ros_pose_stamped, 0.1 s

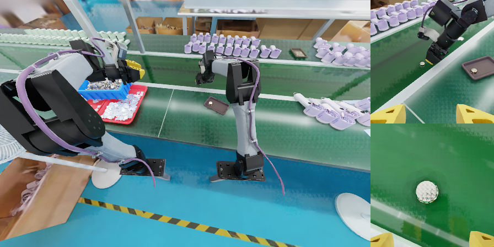R 587 -73 43, 53 18 -83, 28 -96 -3, 51. L 361 229 288, 56 -79 -25, -82 -57 -2, 33. Camera -77 4 573, 50 5 -86, 4 -100 -3
right_pose: {position: {x: 0.5869, y: -0.0731, z: 0.0432}, orientation: {x: -0.947, y: -0.132, z: -0.288, w: 0.055}}
right_gripper: {position: 0.0514}
left_pose: {position: {x: 0.3606, y: 0.2294, z: 0.2881}, orientation: {x: 0.699, y: -0.370, z: 0.545, w: 0.277}}
left_gripper: {position: 0.0334}

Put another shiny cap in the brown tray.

right_pose: {position: {x: 0.5924, y: -0.0735, z: 0.0450}, orientation: {x: -0.945, y: -0.123, z: -0.300, w: 0.042}}
right_gripper: {position: 0.0520}
left_pose: {position: {x: 0.3606, y: 0.2292, z: 0.2884}, orientation: {x: 0.699, y: -0.370, z: 0.546, w: 0.277}}
left_gripper: {position: 0.0336}
